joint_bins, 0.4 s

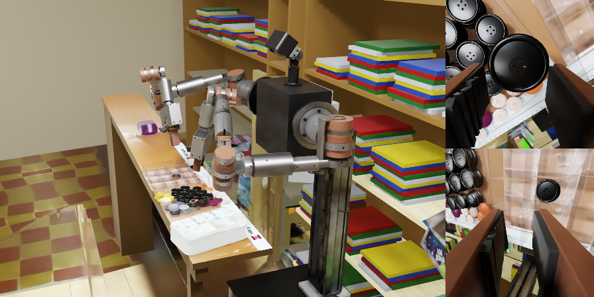R joints -15 66 48 -93 86 107 72, 406 -117 151, -3 41 -91, 5 -91 -41, 17. L joints 0 89 -23 -97 -82 105 -72, 364 56 112, 12 -16 -98, -55 -83 7, 36. Camera 854 1680 797, -32 -88 -34, -94 34 0

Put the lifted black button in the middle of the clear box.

128 139 150 150 149 112 98 72 126 113 111 103 148 99 197 109
